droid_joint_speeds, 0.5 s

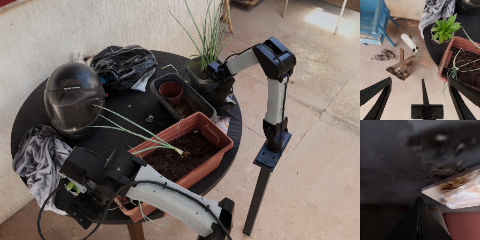R joints -17 100 52 -40 -26 95, 293 -321 14, 16 41 -90, -93 36 -1, 0. L joints 12 78 99 -84 6 11, 279 355 310, 47 1 -88, 0 -100 -1, 98. Camera -146 610 1090, 36 -57 -73, -85 -53 0

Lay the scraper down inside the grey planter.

[0.00, -0.13, -0.11, -0.01, 0.17, 0.00, 0.99, 0.00, 0.00, 0.00, 0.00, 0.00, 0.00, 0.00]
